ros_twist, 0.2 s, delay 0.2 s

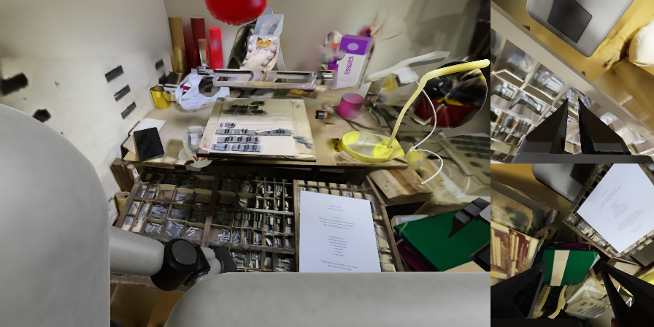R 220 -364 122, 0 -1 -100, 87 49 0, 89. L 252 138 -102, 11 0 -99, -54 84 -6, 15. Base. Camera 64 61 522, 69 0 -72, 0 -100 0

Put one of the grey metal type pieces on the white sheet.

right_twist: {linear: {x: 0.000, y: 0.000, z: 0.000}, angular: {x: 0.00, y: 0.00, z: 0.00}}
right_gripper: {position: 0.089}
left_twist: {linear: {x: 0.002, y: -0.002, z: 0.001}, angular: {x: -0.01, y: 0.00, z: 0.00}}
left_gripper: {position: 0.016}
cmd_vel: {linear: {x: 0.000, y: 0.000}, angular: {z: 0.00}}
